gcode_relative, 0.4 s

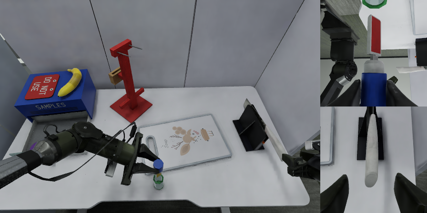R 209 -409 182, 71 6 -70, 12 -99 4, 48. L 177 14 197, -14 -84 -52, 99 -17 0, 28. Camera -11 -10 699, 63 2 -78, 1 -100 -2

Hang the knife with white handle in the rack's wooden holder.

T1 G91 G1 X-0.4 Y-0.5 Z-0.2 A0.0 B-0.2 C-0.1 S49.5
T2 G91 G1 X0.0 Y0.0 Z0.0 A0.0 B0.0 C0.0 S17.3
